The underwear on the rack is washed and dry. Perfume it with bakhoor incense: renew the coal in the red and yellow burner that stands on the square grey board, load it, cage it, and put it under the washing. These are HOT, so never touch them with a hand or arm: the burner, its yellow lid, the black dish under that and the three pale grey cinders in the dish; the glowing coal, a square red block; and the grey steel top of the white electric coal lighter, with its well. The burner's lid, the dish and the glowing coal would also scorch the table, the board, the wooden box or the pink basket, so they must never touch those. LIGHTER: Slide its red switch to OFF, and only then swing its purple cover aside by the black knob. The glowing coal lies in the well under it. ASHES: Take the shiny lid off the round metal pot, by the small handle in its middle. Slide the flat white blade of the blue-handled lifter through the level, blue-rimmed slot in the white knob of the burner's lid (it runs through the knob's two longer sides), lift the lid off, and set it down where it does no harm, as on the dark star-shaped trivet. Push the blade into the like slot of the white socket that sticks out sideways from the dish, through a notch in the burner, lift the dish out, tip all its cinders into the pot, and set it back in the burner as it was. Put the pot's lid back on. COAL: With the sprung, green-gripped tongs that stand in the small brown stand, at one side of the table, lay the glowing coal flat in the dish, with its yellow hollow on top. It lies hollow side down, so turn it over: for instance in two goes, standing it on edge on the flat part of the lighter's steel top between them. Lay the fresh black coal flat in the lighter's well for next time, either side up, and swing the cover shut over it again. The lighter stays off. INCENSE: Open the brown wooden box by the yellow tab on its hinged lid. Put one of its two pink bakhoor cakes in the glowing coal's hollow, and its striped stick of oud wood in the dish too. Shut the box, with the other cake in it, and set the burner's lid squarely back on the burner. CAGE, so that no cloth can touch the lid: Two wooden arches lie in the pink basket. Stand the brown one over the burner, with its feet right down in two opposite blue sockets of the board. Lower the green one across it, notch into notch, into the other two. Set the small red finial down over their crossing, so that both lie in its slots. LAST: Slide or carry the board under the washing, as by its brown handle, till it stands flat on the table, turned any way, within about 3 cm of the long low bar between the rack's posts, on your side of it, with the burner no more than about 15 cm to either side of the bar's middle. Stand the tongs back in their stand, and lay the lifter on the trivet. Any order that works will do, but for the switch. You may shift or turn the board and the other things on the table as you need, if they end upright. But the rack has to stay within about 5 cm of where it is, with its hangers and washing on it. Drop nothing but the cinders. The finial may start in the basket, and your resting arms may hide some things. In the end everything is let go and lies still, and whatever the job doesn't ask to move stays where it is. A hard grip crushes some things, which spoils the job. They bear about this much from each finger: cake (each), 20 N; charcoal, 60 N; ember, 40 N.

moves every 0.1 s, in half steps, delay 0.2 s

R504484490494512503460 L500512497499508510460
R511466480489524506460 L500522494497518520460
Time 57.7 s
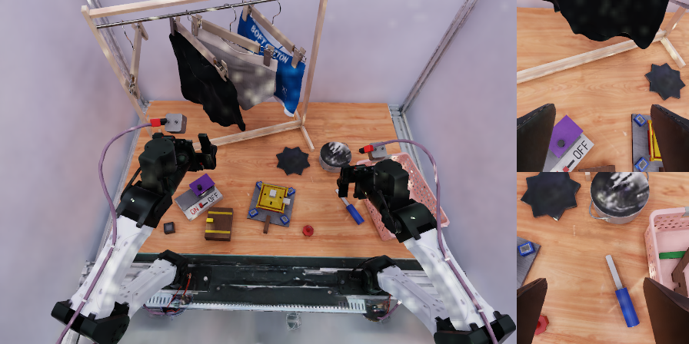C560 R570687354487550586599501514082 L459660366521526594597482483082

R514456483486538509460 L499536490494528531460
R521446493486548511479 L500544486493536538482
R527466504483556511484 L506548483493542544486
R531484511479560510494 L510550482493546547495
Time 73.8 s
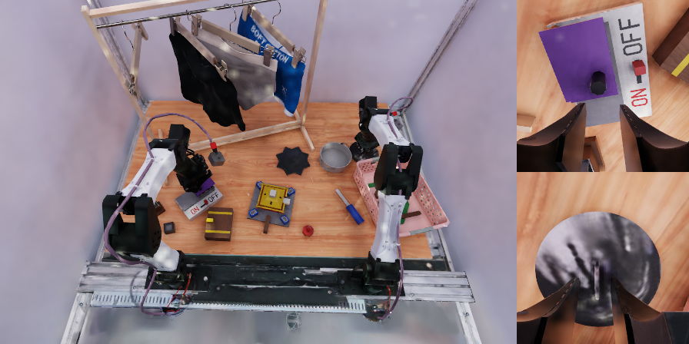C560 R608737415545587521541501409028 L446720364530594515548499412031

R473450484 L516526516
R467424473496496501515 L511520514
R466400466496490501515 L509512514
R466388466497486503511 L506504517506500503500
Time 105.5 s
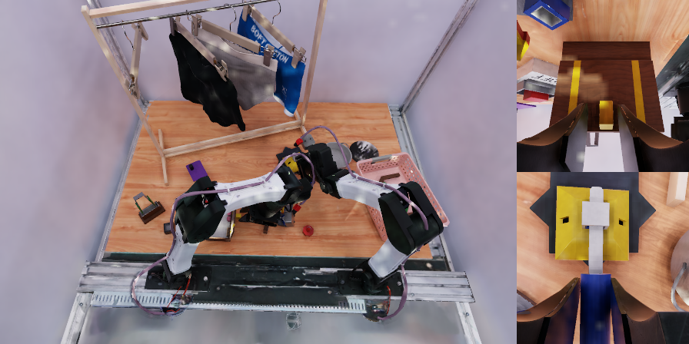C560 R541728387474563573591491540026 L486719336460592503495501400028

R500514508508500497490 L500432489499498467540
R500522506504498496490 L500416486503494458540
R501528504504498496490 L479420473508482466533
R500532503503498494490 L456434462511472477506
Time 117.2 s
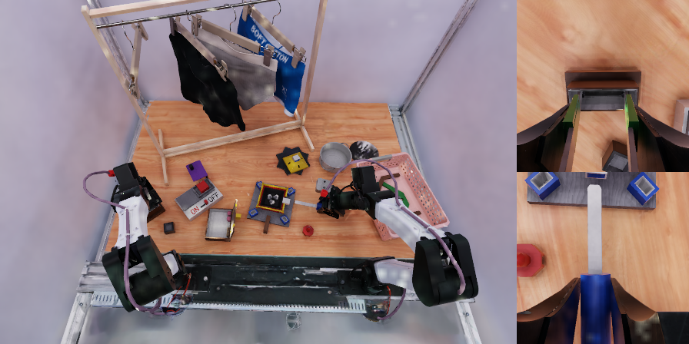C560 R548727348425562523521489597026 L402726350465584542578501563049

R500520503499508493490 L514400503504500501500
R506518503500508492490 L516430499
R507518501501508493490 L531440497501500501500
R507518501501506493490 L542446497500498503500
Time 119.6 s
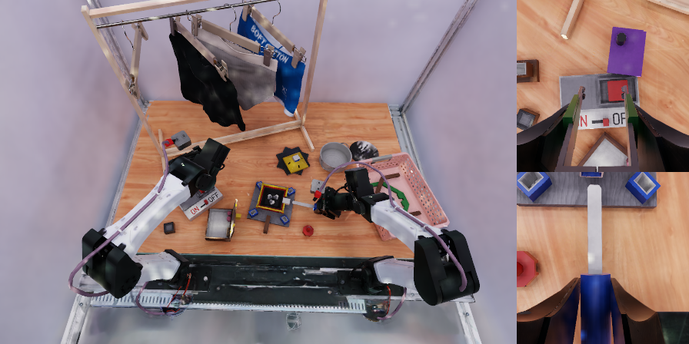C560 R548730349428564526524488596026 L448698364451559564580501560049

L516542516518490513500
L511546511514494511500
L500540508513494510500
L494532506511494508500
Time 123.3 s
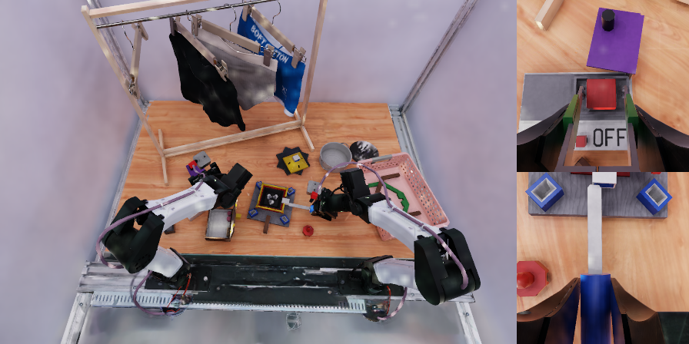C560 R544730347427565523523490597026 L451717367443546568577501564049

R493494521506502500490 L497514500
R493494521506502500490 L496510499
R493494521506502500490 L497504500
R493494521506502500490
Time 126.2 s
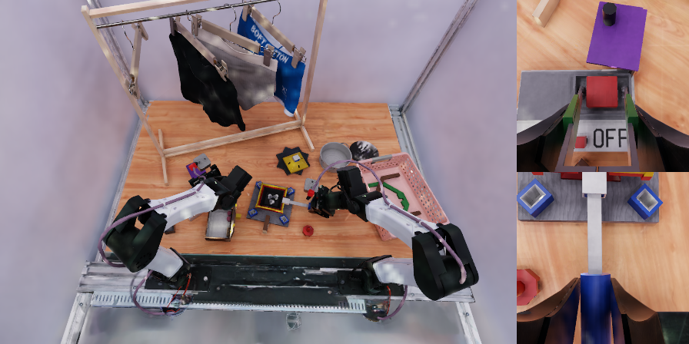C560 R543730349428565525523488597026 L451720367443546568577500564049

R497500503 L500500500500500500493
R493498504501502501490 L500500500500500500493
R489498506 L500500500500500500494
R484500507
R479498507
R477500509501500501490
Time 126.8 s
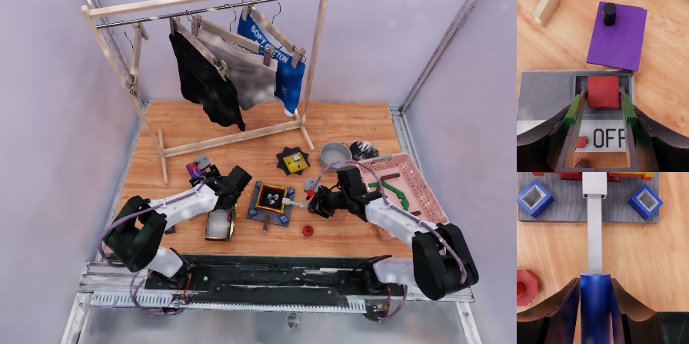C560 R542730349428565525524489597026 L451720367443546568577500564045

R480500509
R487498510
R492498509
R493498507
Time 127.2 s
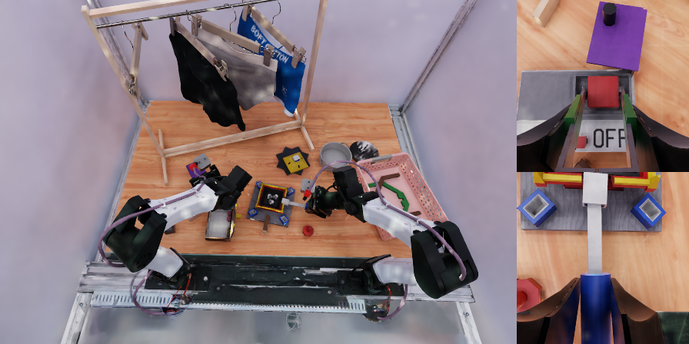C560 R540730349428565525523488597026 L451720367443546568577500564045

R493498507
R493498507
R494496508
R497496506
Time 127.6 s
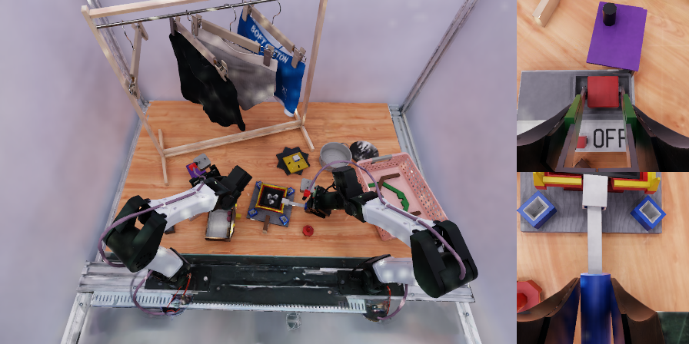C560 R540730350428564525523488597026 L451720367443546568577500564045

R499496504
R500496506
R500496506
R500496506
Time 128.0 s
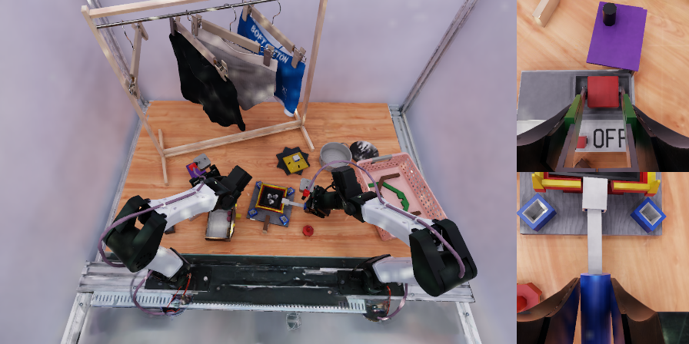C560 R539731350428564525523489597026 L451720367443546568577500564045

R500496506
R500496503
R500496503
hold
hold
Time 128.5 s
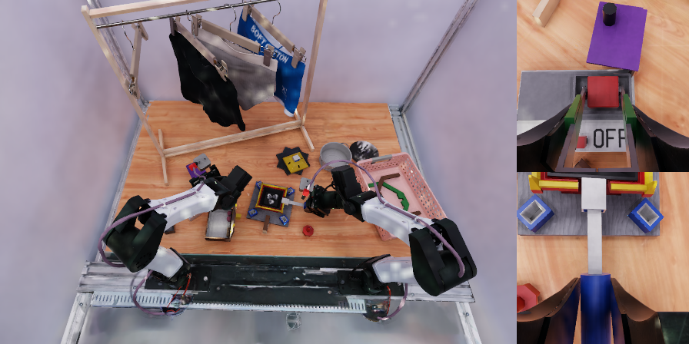C560 R539730350428564526524488596026 L451720367443546568577500564045

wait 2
R499476499 L500500500500500500504
R499456499
R503436500
R504424499501502501490
R525426506503514503490
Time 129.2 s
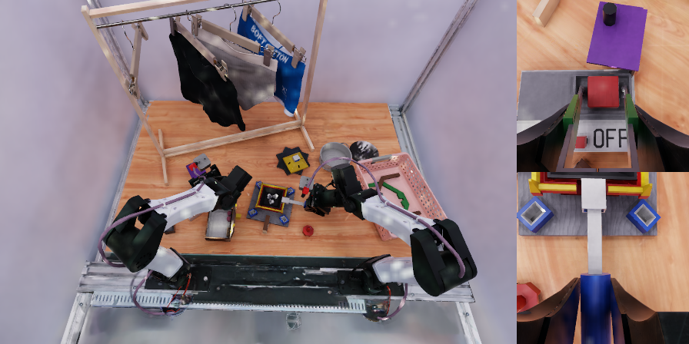C560 R539727351429565525524489596026 L451720367443546568577501564049

R547432513501528501490
R571446520499542501490
R585454528499550501490
R586464532500554503490
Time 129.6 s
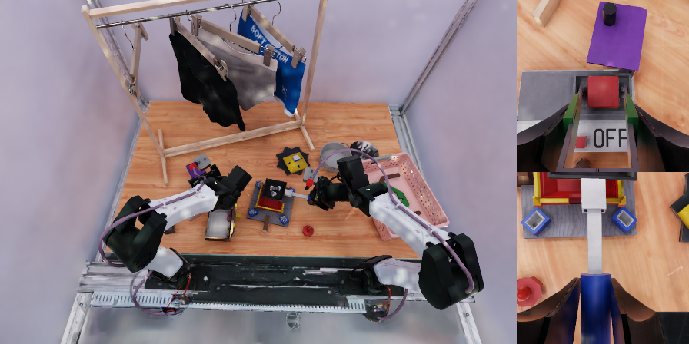C560 R544716353431565533533487594026 L451720367443546568577501564049

R585472534500554503490
R584480535501554504490
R585486537501556504490
R588496539504556504490
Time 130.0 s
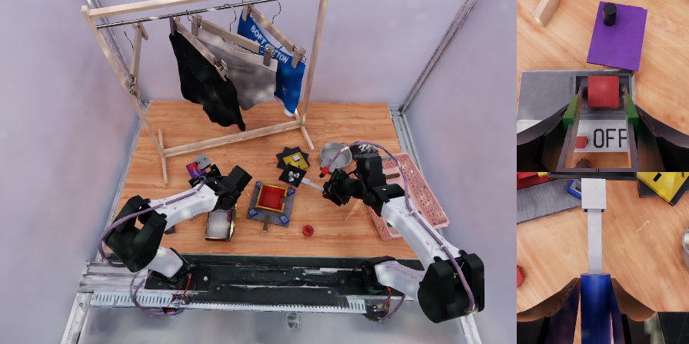C560 R557713357443566549556489582026 L451720367443546568577501564049

R584504538506554503490
R561504532508540503490
R550514527507534501490
R542516523508530503490
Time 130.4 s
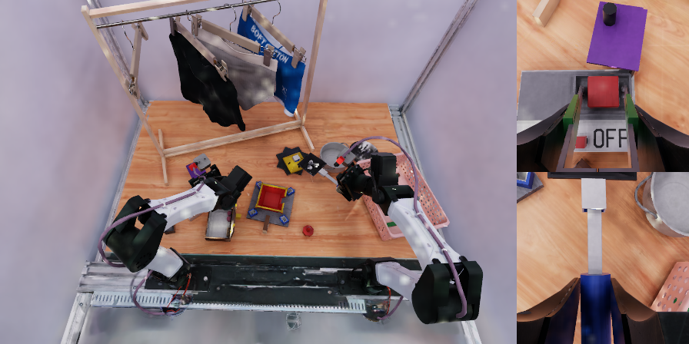C560 R570714362458567561577490563026 L451720367443546568577501564049

R544518524508528503490
R541518524508526503490
R530512521508518500490
R520514520508514500490
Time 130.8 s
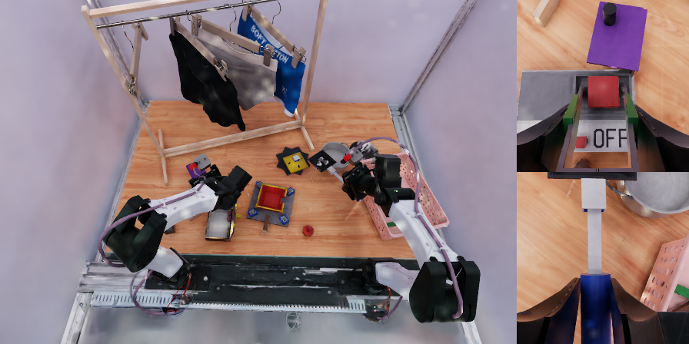C560 R575716364466567566584490554026 L451720367443546568577501564049

R514518514507510501490
R514522511507510501490
R514524511507508501490
R516522513507508501490
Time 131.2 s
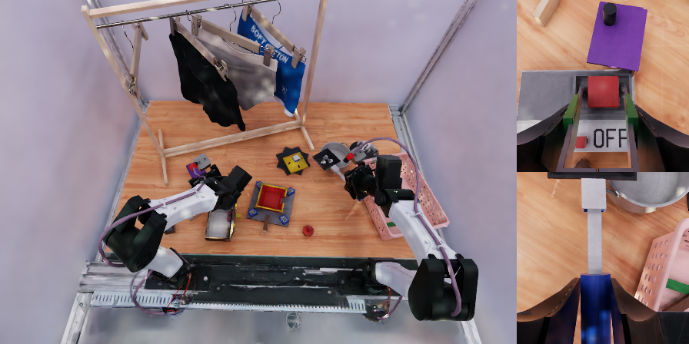C560 R576718365468567567585490551026 L451720367443546568577501564049

R514520514508508500490
R511512514508506500490
R509508511508506500490
R509504511507504501490
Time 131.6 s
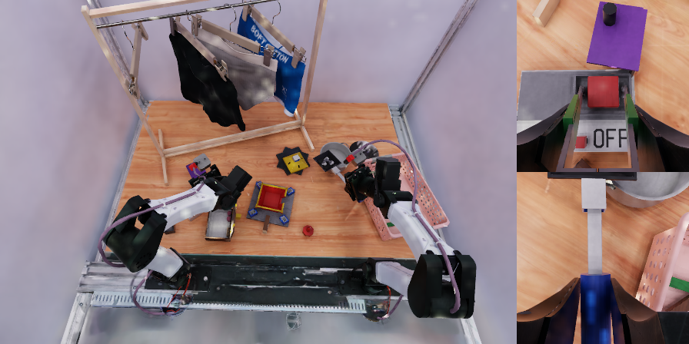C560 R577721365469567568586490549026 L451720367443546568577501564049

R507502510507504501490
R506504508507504501490
R506504508507504501490
R507502507507504501490
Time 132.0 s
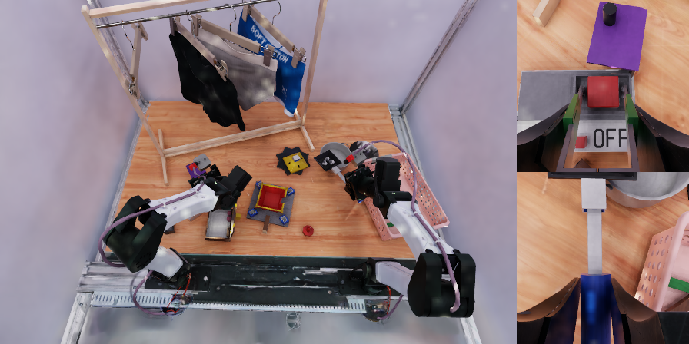C560 R578721366470566569587489549026 L451720367443546568577501564049

R506500506
R503496506
R500494506
R499496501
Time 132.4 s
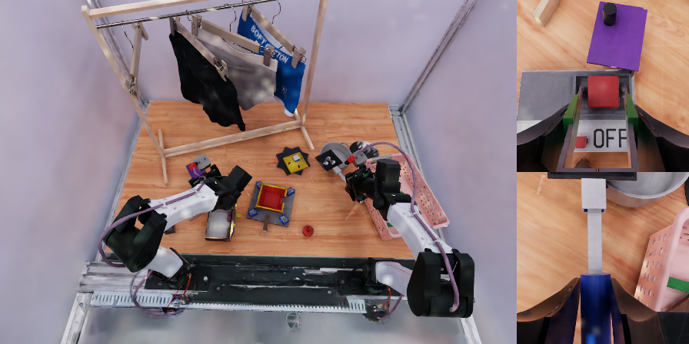C560 R578721366470564571588489547026 L451720367443546568577501564049

hold
hold
hold
R496496493489500511490 L500500500500500500493
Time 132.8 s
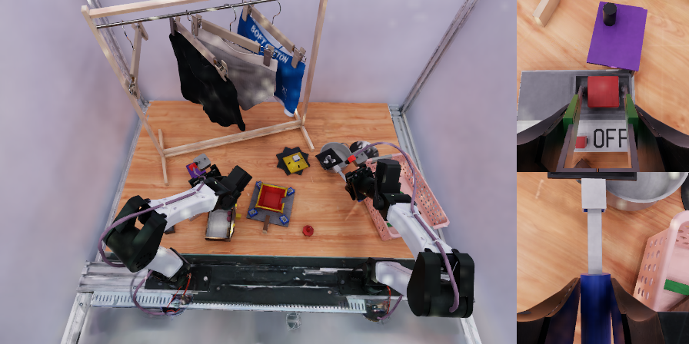C560 R578721367470564571588489547026 L451720367443546568577501564049

R493492490479500524490 L500500500500500500493
R490486487470500538490 L500500500500500500494
R486476492465500547490
R479468493463500551490
R472468489459498552490
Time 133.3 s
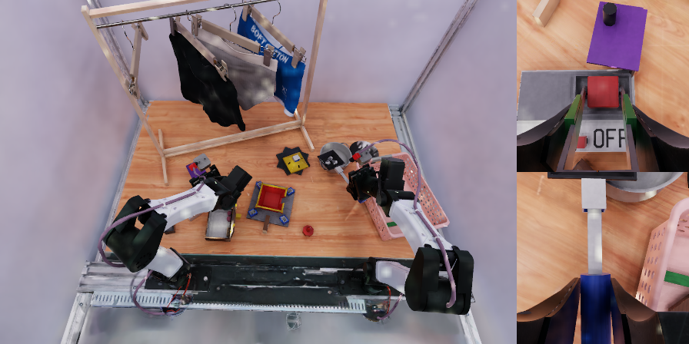C560 R580721366466567566590502543026 L451720367443546568577501564045

R470466485456498552490
R470466482453500552490
R472464480451500552490
R472464480449502554490
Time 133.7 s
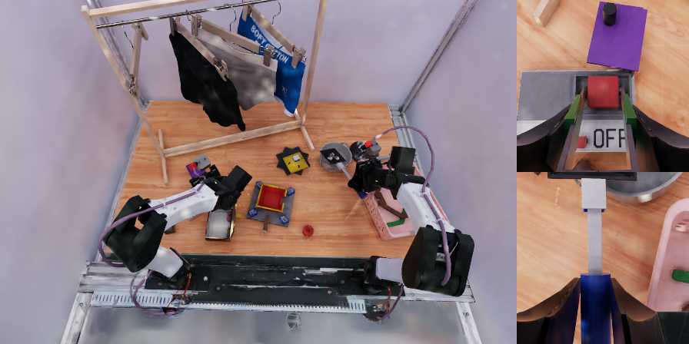C560 R580716368455569557589527538026 L451720367443546568577501564045

R472464480448504555490
R472462480448506555490
R472460480448508555490
R473456484449510557490
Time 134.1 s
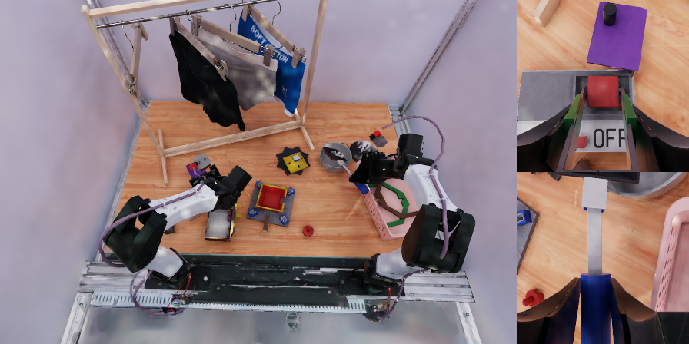C560 R580713370444570545582551524026 L451720367443546568577501564045

R473454487451510558490
R475452489451512558490
R475450492451514558490
R476446493451516558490
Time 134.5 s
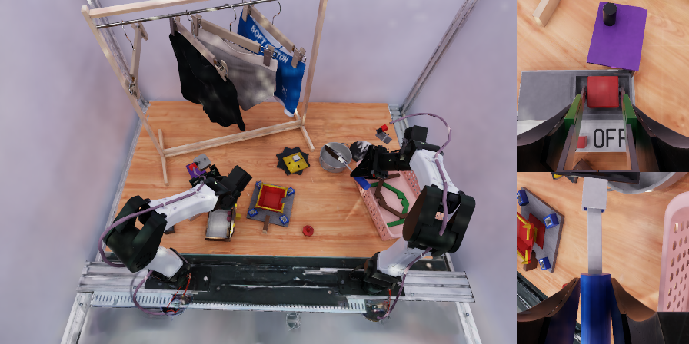C560 R581710372436567538574566509026 L451720367443546568577501564045

R476444496452518559490
R477444497453518561490
R479444499456520564490
R482446499458518562490
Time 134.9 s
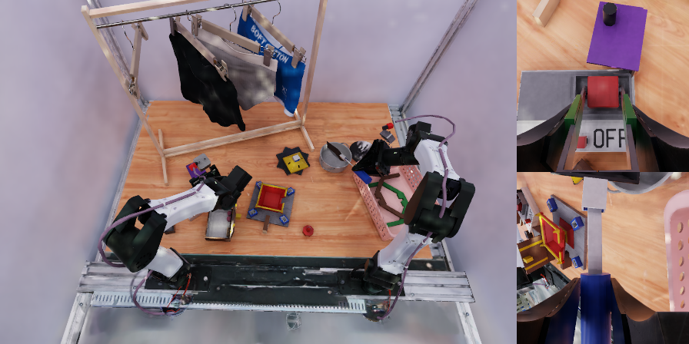C560 R581707375428561533562578490026 L451720367443546568577501564045

R482450496466514554490
R484454496472514551490
R486456494475514551490
R490458496476514550490
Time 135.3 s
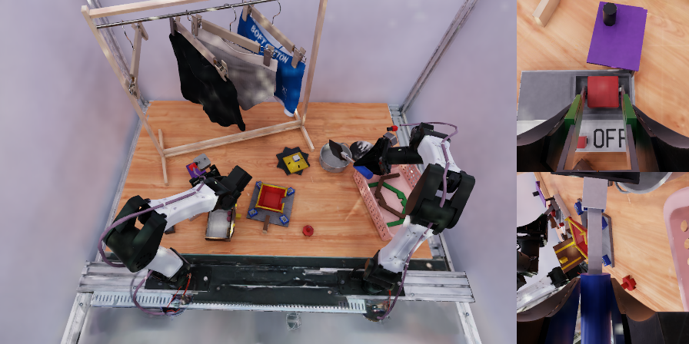C560 R582706377422554532548584476026 L451720367443546568577501564045

R493466496472516554490
R496470496470518558490
R492468494473514552490
R487466490479510544490
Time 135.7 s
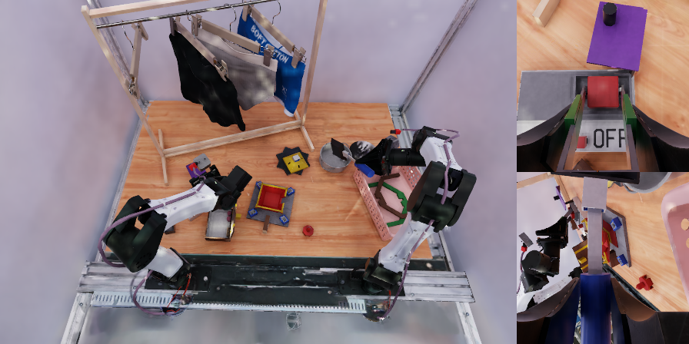C560 R584705378418545535534588467026 L451720367443546568577501564045

R482466487482506535490
R480466486485504533490
R482468484485504533490
R482468484486504531490
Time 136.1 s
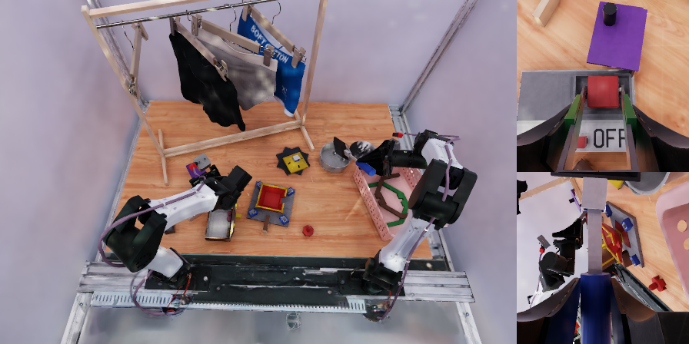C560 R584705379417542536529589464026 L451720367443546568577501564045

R482472484486502528490
R486478486486502523490
R489482489489502517490
R493486493492502511490
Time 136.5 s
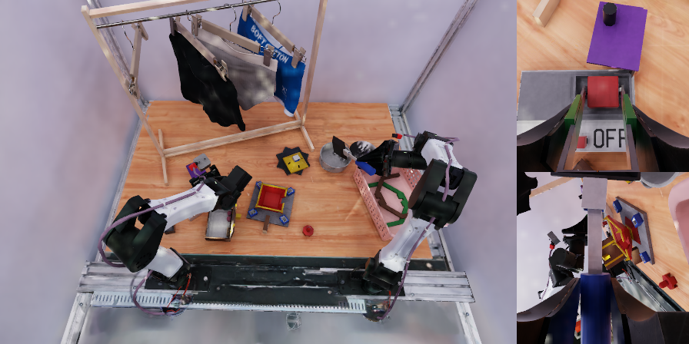C560 R583703378414536536522590461026 L451720367443546568577501564045

R497490494496500507490
R499496496
hold
hold
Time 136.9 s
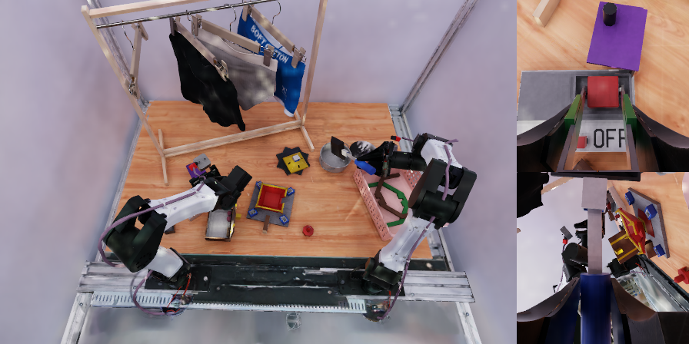C560 R582701377412532535515589457026 L451720367443546568577501564045

hold
hold
hold
hold
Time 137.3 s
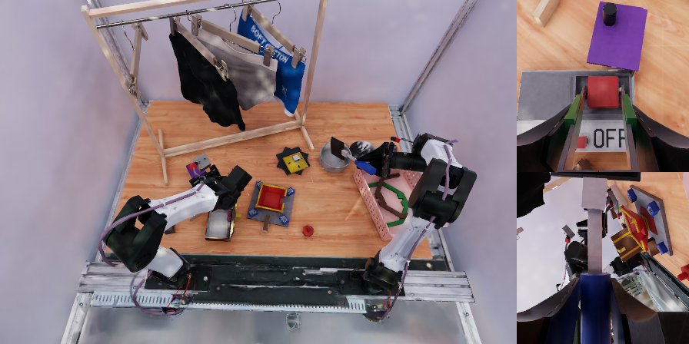C560 R582701376412532535515589457026 L451720367443546568577501564045

hold
hold
hold
R497500500506496486490 L500486500
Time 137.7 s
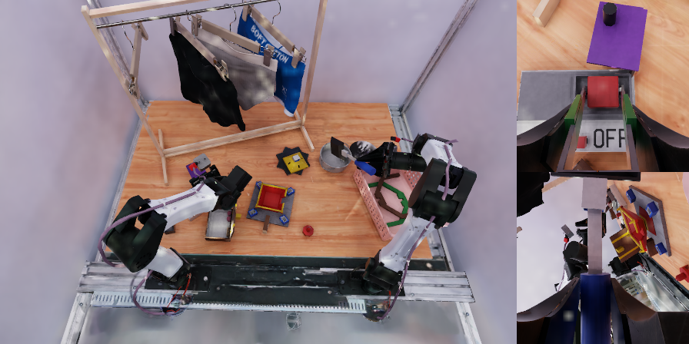C560 R582701376412532535516589458026 L451720367443546568577501564045

R494502497511490477490 L500474500
R490504496518484465490 L500462500
R489502492525478455490 L501448501
R486502489531476449490 L506452506
R487500484537474446490 L504466504
R493504482542476446490 L501480501
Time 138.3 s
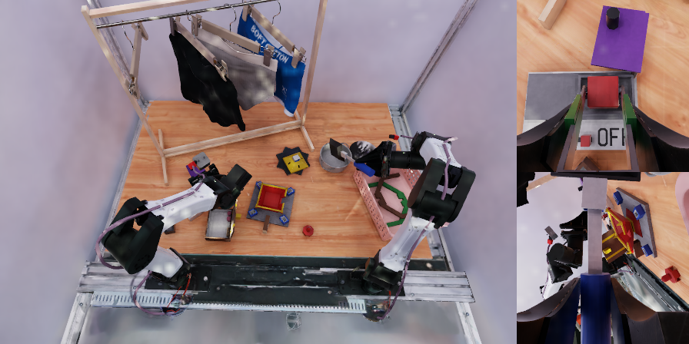C560 R580703376415542530532589467026 L451715367443546568577501564045

R496510482544476448490 L500486503
R497520480542478449490 L501486504
R497528477541480450490 L503486506
R500532480542480449490 L506484506
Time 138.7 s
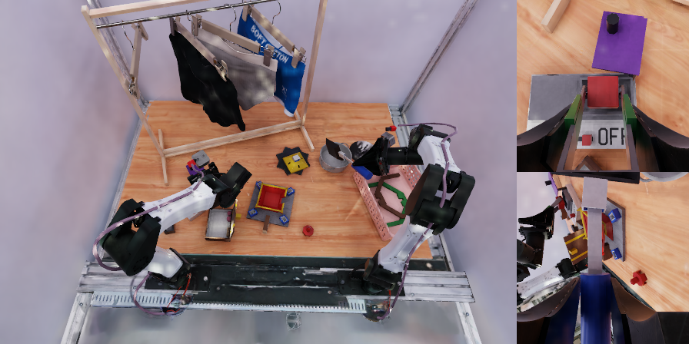C560 R579703373420551530549586485026 L450715366442546568577502564045

R501530484545482449490 L506486506
R504528490548482449490 L503492503
R506528494548484449490
R510528499549486448490
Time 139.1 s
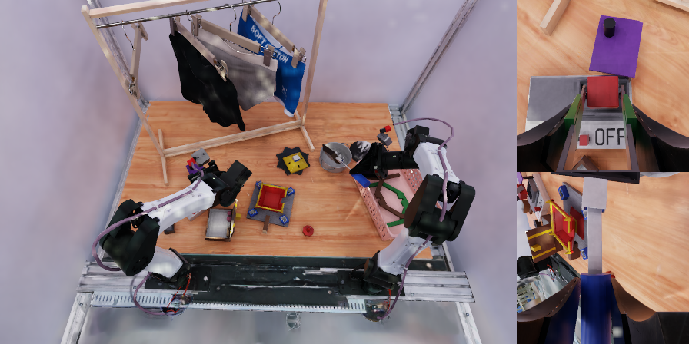C560 R577707369427560533564577504026 L451713367443546568577500564045

R511530503549488448490
R508514506551486449490
R506500508552486450490
R494466508549480459490
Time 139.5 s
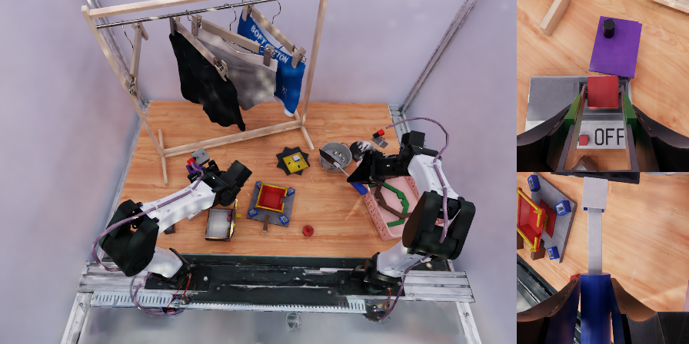C560 R576711365435566538576562522026 L451713367443546568577500564045

R484442504545476466490
R479432504535476473490
R469426497534472474490
R460422494537468474490
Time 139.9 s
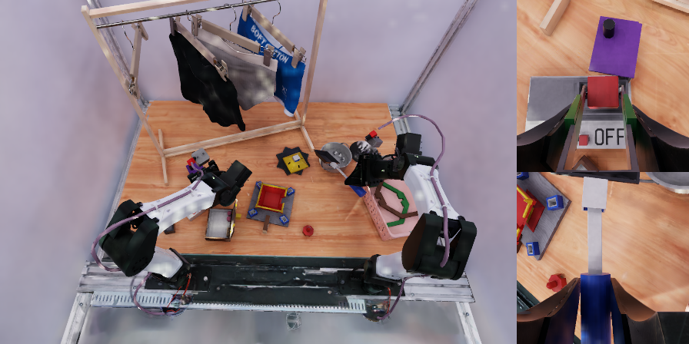C560 R572706363438566542578547541026 L451713367443546568577500564045

R455430486540462474490
R452438483541460476490
R453456485541460476490
R452468486541462476490
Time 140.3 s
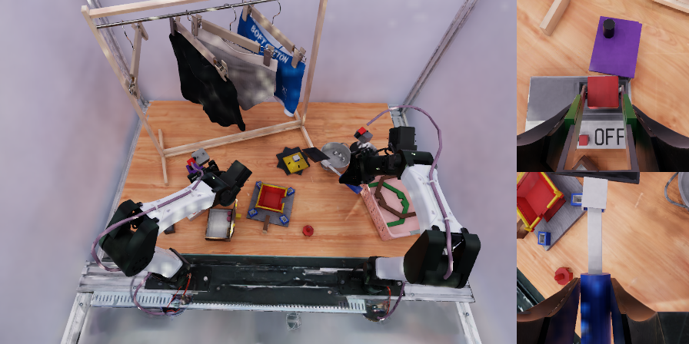C560 R564697360434565538570535562026 L451713367443546568577500564045

R450484490544462476490
R452496492545462477490
R452518494545462477490
R452536497544464479490
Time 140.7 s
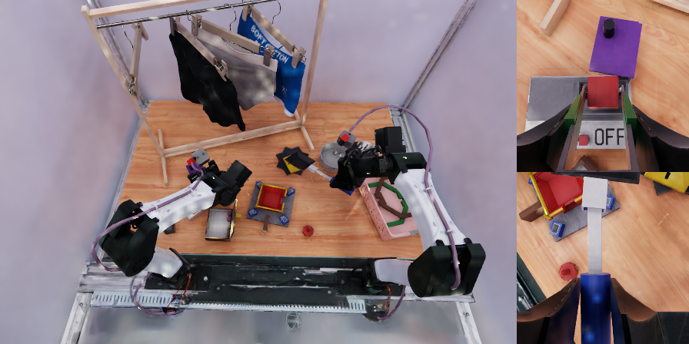C560 R552695353429565529553520583026 L451713367443546568577500564045

R455552503545466480490
R456558510547468482490
R469542520545476486490
R472540528545482489490
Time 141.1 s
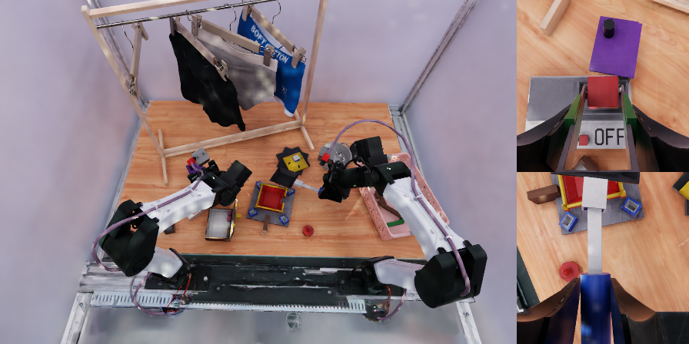C560 R545704347428567520536511593026 L451713367443546568577500564045

R477536534542488491490
R480534534538490493490
R487530535533496496490
R493522541531500497490
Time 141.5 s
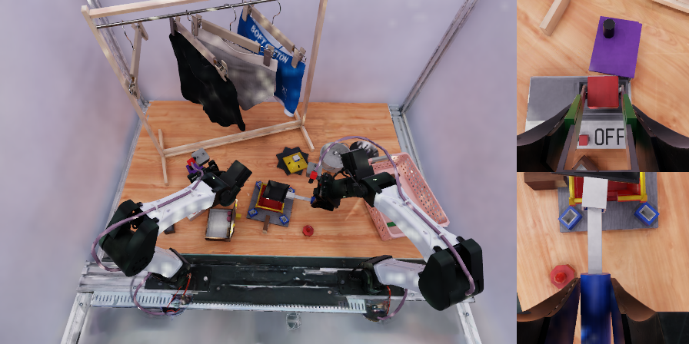C560 R541713345429568517525502597026 L451713367443546568577500564045

R497522540527504499490
R497514537524504499490
R497512537523506497490
R499510535520506497490
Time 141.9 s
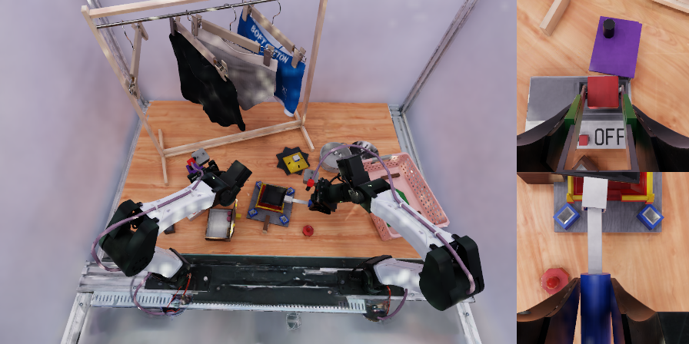C560 R541717346428567519523497597026 L451713367443546568577500564045

R499516533520506497490
R499518530517506497490
R499518530517506497490
R499514530517506497490
